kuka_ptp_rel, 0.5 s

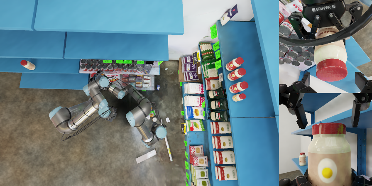R joints 144 -51 95 -224 -68 -180, 277 481 242, 24 97 -1, 97 -24 -1, 70. L joints 56 -134 110 -57 -51 -105, 275 481 333, 25 59 -77, -92 38 0, 87. Camera -18 -3 1656, 21 2 -98, 33 -94 5

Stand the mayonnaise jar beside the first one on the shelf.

R: PTP_REL {A1 0.02, A2 -0.17, A3 -0.57, A4 0.73, A5 -0.02, A6 0.00}
R: GRIP(29.5)
L: GRIP(87.3)
